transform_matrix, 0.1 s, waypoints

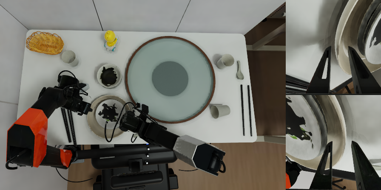R 153 31 39, 14 39 -91, -31 -86 -41, 24. L 221 226 37, -13 -38 -92, -31 -86 40, 24. Camera 150 7 853, 17 -5 -98, -1 -100 5
right matrix: 0.939 -0.314 0.143 0.153 -0.345 -0.855 0.386 0.031 0.001 -0.412 -0.911 0.039; gripper: 0.024
left matrix: 0.941 -0.312 -0.132 0.221 -0.339 -0.862 -0.377 0.226 0.004 0.399 -0.917 0.037; gripper: 0.024

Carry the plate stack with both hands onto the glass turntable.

right matrix: 0.935 -0.324 0.146 0.154 -0.356 -0.854 0.381 0.034 0.001 -0.408 -0.913 0.032; gripper: 0.025
left matrix: 0.936 -0.323 -0.140 0.219 -0.353 -0.860 -0.369 0.223 -0.001 0.395 -0.919 0.029
